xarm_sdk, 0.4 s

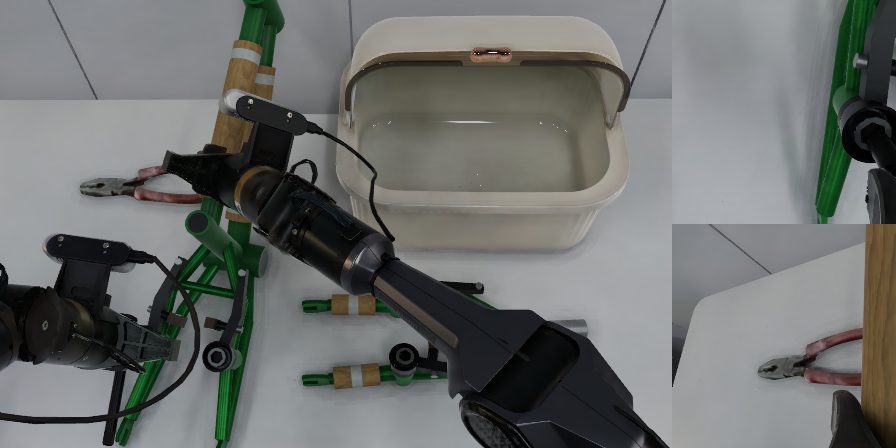R 503 180 171, 67 51 -54, 12 -79 -60, 32. L 295 262 139, 33 -6 -94, -16 -99 1, 10. Camera -13 -8 852, 54 6 -84, 3 -100 -5
right.set_servo_cartesian([502.8, 179.8, 170.8, -132.0, -36.4, -24.5])
right.set_gripper_position(278)
left.set_servo_cartesian([295.4, 261.7, 138.7, 179.5, -19.7, -8.8])
left.set_gripper_position(88)

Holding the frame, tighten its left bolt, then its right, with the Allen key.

right.set_gripper_position(0)
left.set_servo_cartesian([278.4, 232.4, 162.1, 176.6, -18.3, -0.7])
left.set_gripper_position(0)
